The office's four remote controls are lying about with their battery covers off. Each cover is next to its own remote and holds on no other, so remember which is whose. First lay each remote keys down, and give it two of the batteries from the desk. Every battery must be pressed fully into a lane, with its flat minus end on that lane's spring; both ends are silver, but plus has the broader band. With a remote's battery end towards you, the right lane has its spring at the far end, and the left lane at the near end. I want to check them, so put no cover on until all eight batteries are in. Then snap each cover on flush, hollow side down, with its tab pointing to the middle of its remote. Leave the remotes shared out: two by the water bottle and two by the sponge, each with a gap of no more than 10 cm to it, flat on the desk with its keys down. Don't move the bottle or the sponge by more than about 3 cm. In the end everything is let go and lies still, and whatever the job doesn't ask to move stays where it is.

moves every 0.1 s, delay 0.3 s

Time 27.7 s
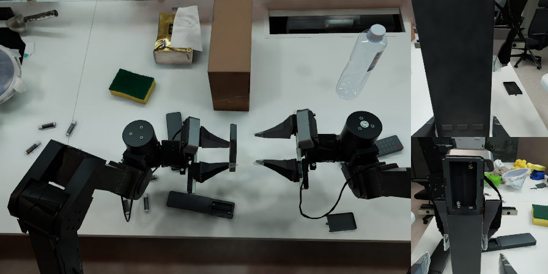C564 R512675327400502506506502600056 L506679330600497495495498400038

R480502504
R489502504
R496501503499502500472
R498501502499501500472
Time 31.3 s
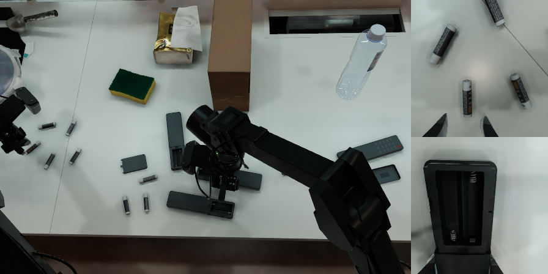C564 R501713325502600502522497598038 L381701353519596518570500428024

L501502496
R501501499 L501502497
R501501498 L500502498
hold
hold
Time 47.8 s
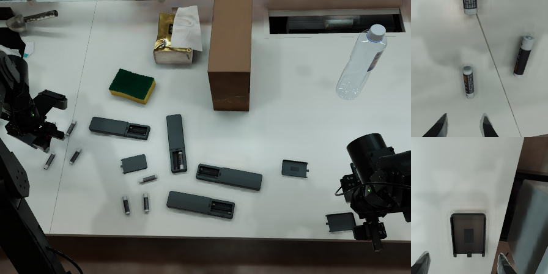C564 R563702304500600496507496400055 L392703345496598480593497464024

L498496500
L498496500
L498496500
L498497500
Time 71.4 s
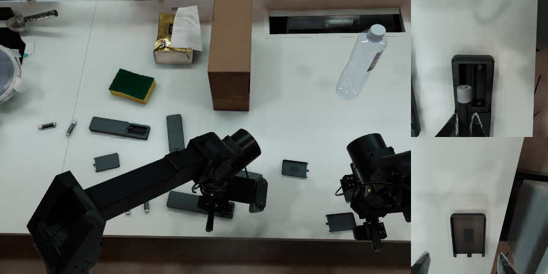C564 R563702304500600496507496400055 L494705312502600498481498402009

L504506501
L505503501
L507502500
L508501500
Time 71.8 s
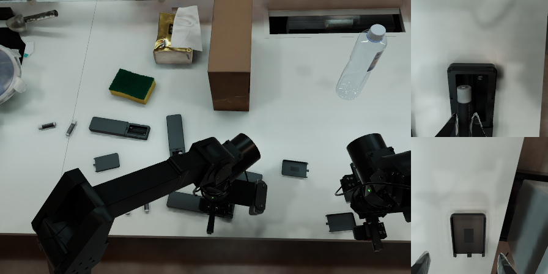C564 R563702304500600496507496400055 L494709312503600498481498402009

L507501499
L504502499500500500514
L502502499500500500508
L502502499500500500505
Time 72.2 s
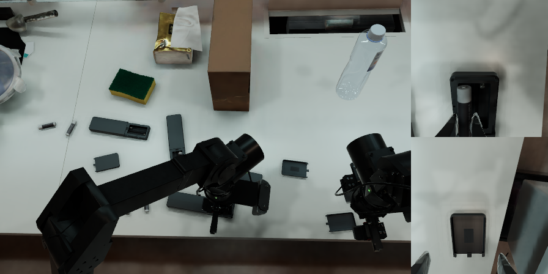C564 R563702304500600496507496400055 L496709312503600498481499402009

L501502500
L501502500
L501502500
L501502500
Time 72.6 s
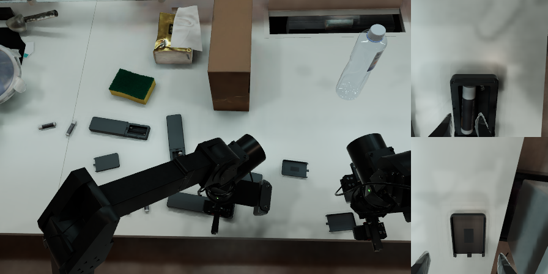C564 R563702304500600496507496400055 L497709312503600498480499402017

L502495500
L502488500
L502489499500500500484
L501493499500500501484
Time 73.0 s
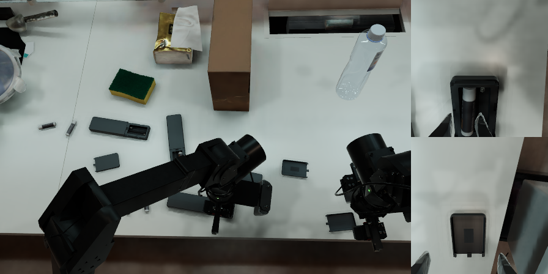C564 R563702304500600496507496400055 L497709312503600498480499402017

L501500500500500500494
L500507501
L500512500
L500514500
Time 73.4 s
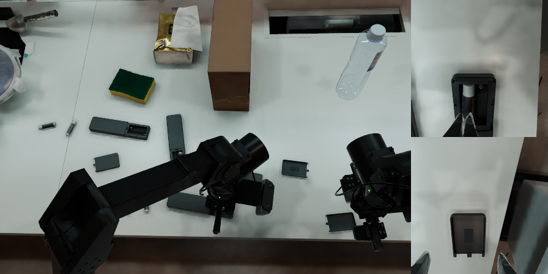C564 R563702304500600496507496400055 L498707312502600498480499402000

L501511501
L500511501
L500510501
L500507500
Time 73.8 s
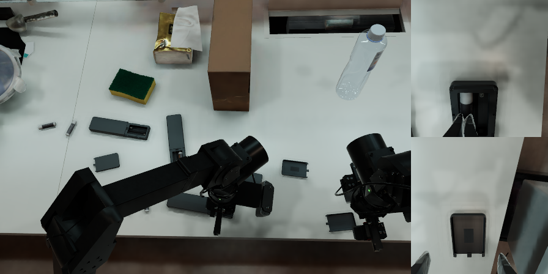C564 R563702304500600496507496400055 L498710312503600499480499402000

L500507500
L500507500
L500507500
L500507500
L501507500
L501507500
L498488500500501500500
L494470500500503500500
L469465499503517502523
L447468499506530503523
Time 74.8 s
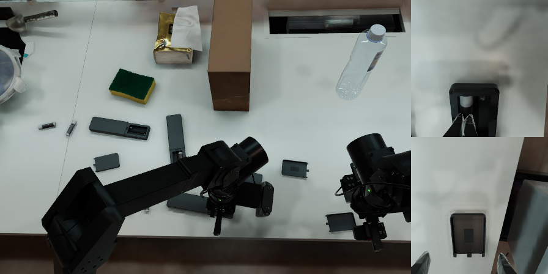C564 R563702304500600496507496400055 L498710312503600499480499402000

L431482499507539506517
L430490499507542506500
L433493500506544506500
L434493501507544507500
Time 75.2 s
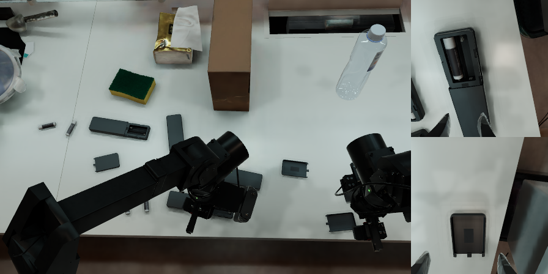C564 R563702304500600496507496400055 L481699311500600503453503412023

L435495501506543509500
L437497500506543510500
L458509501504531507500
L477519501502520505500
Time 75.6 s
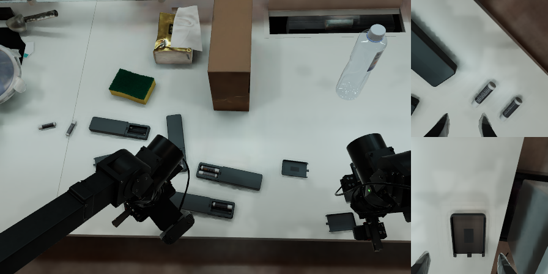C564 R563702304500600496507496400055 L455697310496599512416503445023

L493515502501510501500
L499505503501505500500
L502499502
L501499501
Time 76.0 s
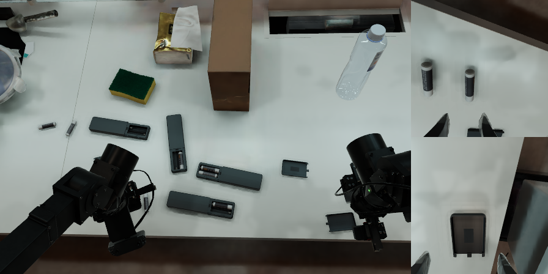C564 R563702304500600496507496400055 L442702310493598516404498471023

hold
hold
L501510501
L501520502
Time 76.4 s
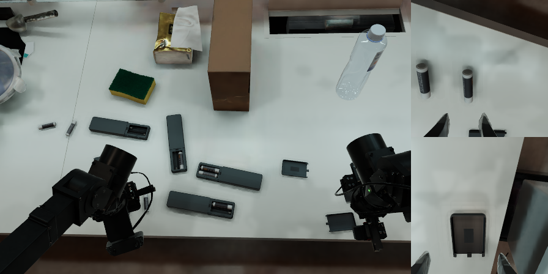C564 R563702304500600496507496400055 L442702311493598517404499472023

L500526501
L500524502
L500519502
L501515502
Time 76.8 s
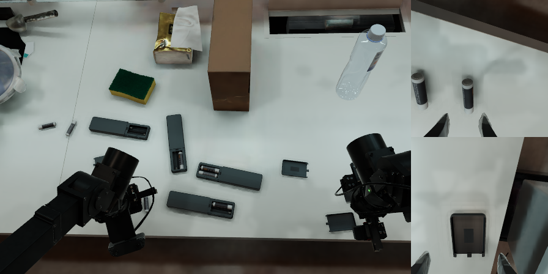C564 R563702304500600496507496400055 L442708311494598517404498473023

L500509502501501500478
L500505501500501500478
L501502500500501499489
L500502498499500499492
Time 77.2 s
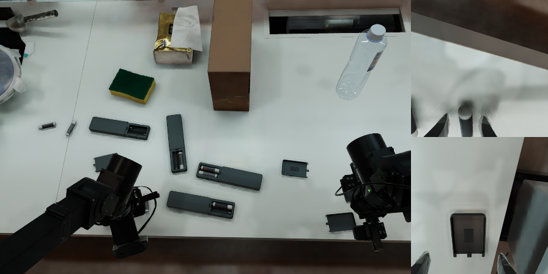C564 R563702304500600496507496400055 L442713311494598518404499473012

L503482498499498499492
L507463498499496499492
L530460498497483496492
L551471494494470493492
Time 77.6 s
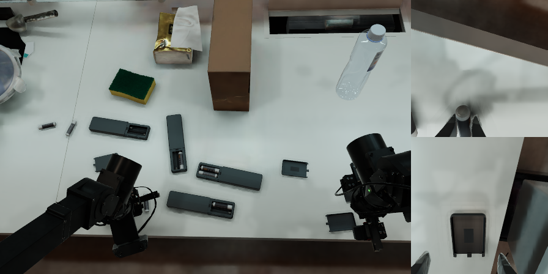C564 R563702304500600496507496400055 L443712311494598517404499473009

L565485491493459492492
L567490492493454492492
L568493493493453493492
L568493494493453494492
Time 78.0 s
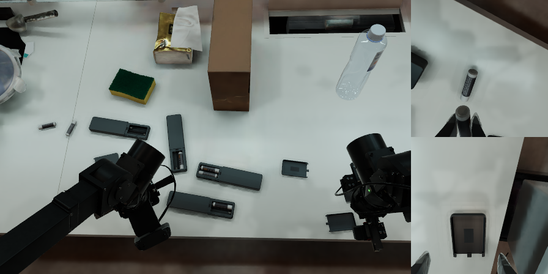C564 R563702304500600496507496400055 L460700311497599512414504449009

L567496494492454495492
L565499494492455496492
L541512495494469498492
L520524496497482500492
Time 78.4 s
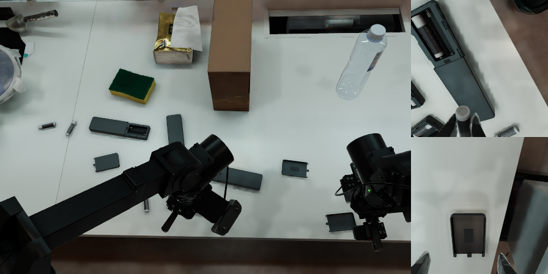C564 R563702304500600496507496400055 L488698309501600503453503412009

L505517498499492501492
L502506502500496499492
L500499502
hold
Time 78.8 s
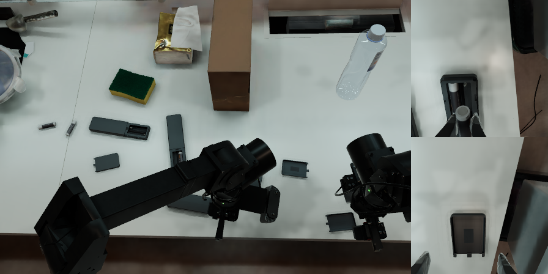C564 R563702304500600496507496400055 L499704307502600498479498402009

L500498500
L500498501
L500498501
hold
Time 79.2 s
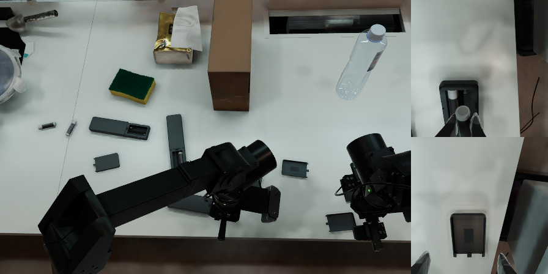C564 R563702304500600496507496400055 L500704308503600498480498402009

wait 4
L501506501
L501513501
L501516501
L500517500
L499511501
L498507501
L496504501
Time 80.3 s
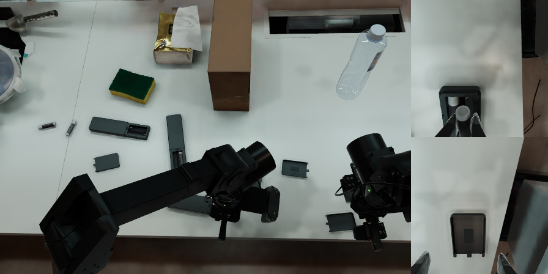C564 R563702304500600496507496400055 L500708308503600498480499402009

L494503500
L493502500
L494500501
L496500501500500500514
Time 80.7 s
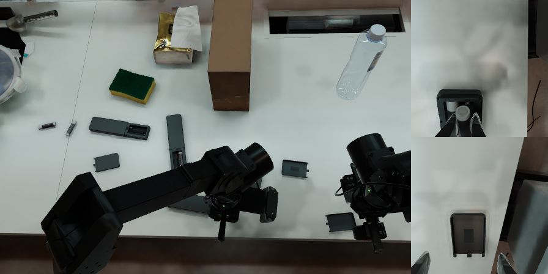C564 R563702304500600496507496400055 L499710308503600498481498402009

L498501500500500501508
L499501500500500501505
hold
hold
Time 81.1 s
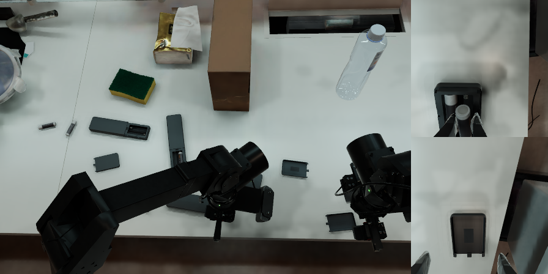C564 R563702304500600496507496400055 L497709309503600498482498402018

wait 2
L498495501
L497488501
L497490500500500500484
L497493500501500500484
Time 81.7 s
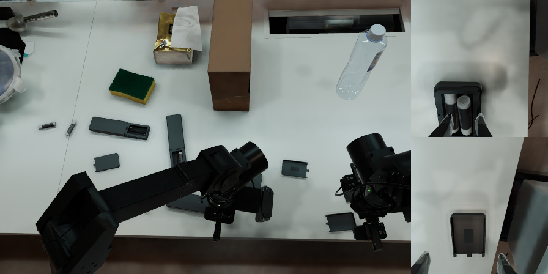C564 R563702304500600496507496400055 L497709309502600498482498402017

L498503500501501500494
L498509500
L499513500
L500514501
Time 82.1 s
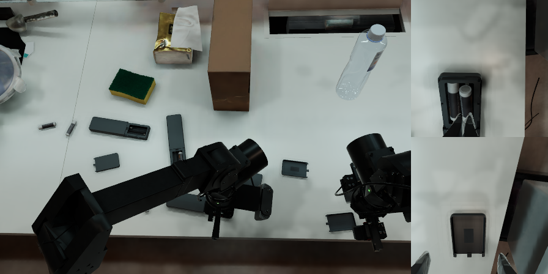C564 R563702304500600496507496400055 L496707309502600498482499402000

L500513501
L500512501
L500510501
L500507501
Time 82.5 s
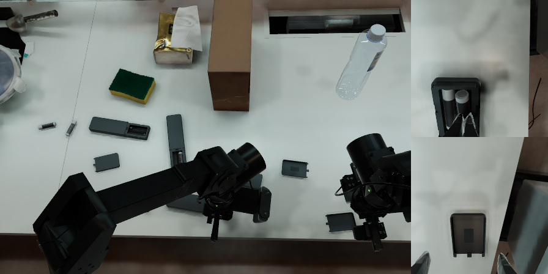C564 R563702304500600496507496400055 L496710309503600499481499402000

L500507501
L500507501
L499507501
L500507501
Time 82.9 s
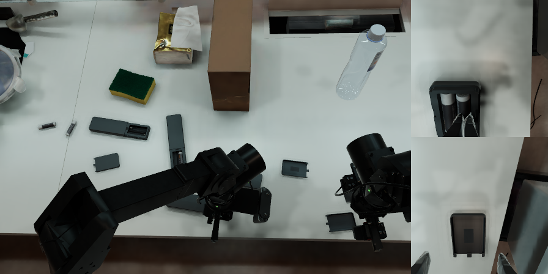C564 R563702304500600496507496400055 L496711309503600499481499402000

L500507501
L499507501
L496488501500503500500
L493469501501506500500
L468464502504526502523
L447469503508545503523
L431484503509557508517
L431491504510561509500
L436494506509561510500
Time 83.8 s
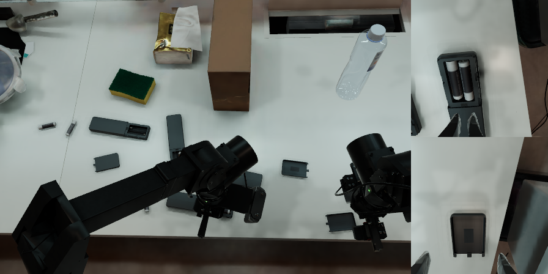C564 R563702304500600496507496400055 L486700309503600502456503410021

L439495507509560511500
L459509505506544509500
L477521503503529507500
L494517502502514503500
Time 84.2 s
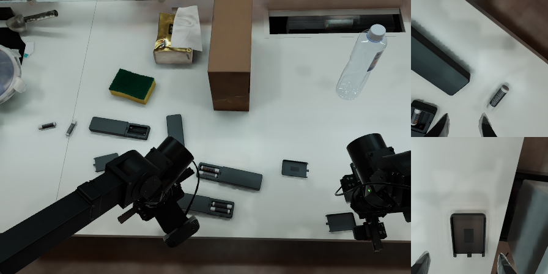C564 R563702304500600496507496400055 L460697311498599514408503461023

L499506503502506500500
L501501503
hold
hold
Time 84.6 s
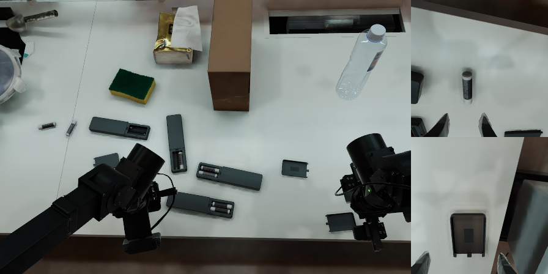C564 R563702304500600496507496400055 L454702312496598518401499484023

hold
hold
hold
hold
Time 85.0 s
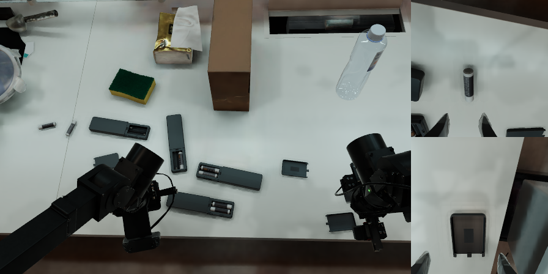C564 R563702304500600496507496400055 L454702312496598518401499485023

L500510500
L501520500499501500500
L501525501
L502524502
L501518502
L501514502
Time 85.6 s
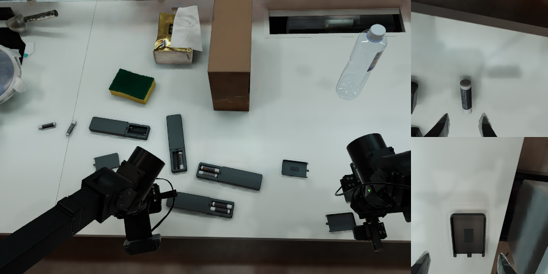C564 R563702304500600496507496400055 L453708312496598517401498486023

L501508502501500500478
L501504501501500500478
L502502499500500499489
L502501499500500499492
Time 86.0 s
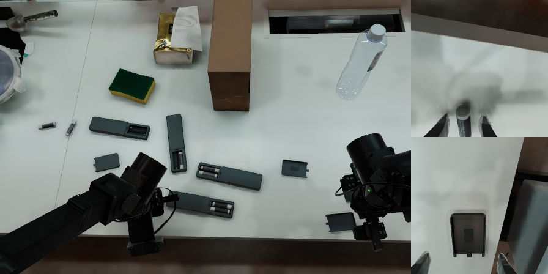C564 R563702304500600496507496400055 L453713312496598518401498486012

L503481501499500499492
L504461503498501499492
L517457524493501499492
L528466539487501499492
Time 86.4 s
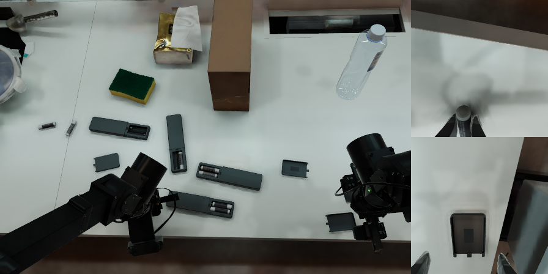C564 R563702304500600496507496400055 L453712312496598518401499486009

L534482548484501499492
L534491547483501498492
L522509529487501499492
L510522512492501500492
